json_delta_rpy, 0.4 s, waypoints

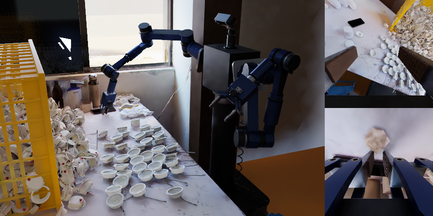R 564 -568 20, 17 -44 -88, 94 33 1, 18. L 310 528 369, 76 0 -65, 34 -85 40, 75. Camera 933 1618 845, -32 -88 -34, -94 34 0

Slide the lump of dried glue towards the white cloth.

{"right": {"position": {"x": -7.0, "y": 14.8, "z": 0.1}, "rotation": {"roll": -0.3, "pitch": 0.0, "yaw": -1.9}}}
